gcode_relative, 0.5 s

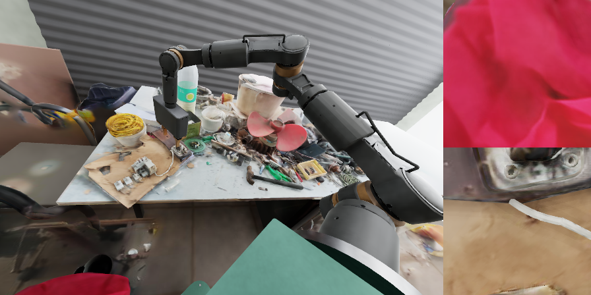R 618 -260 125, 9 -6 -99, -99 -13 -8, 72. L 470 418 -344, 58 0 -81, 4 -100 3, 72. Base. Head -42 45. Camera 178 -33 511, 49 -61 -63, -65 -73 21

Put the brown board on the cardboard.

T1 G91 G1 X-2.0 Y-40.2 Z-18.4 A-1.1 B1.3 C16.5 S72.0
